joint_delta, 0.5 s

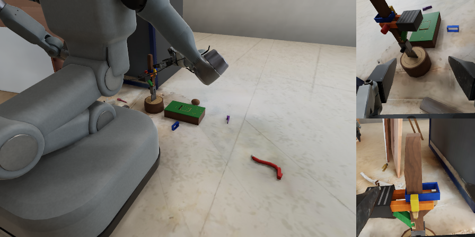R joints -49 48 -3 88 30 5 -60, 415 -34 327, 12 96 -26, 99 -12 1, 101. L joints -27 13 117 -116 -16 -33 12, 240 200 317, 40 -80 -44, -91 -28 -32, 64. Camera -670 -640 755, 76 33 -56, 40 -92 0

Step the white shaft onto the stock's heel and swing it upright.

R501489510524511484504501 L529563482560402493580499
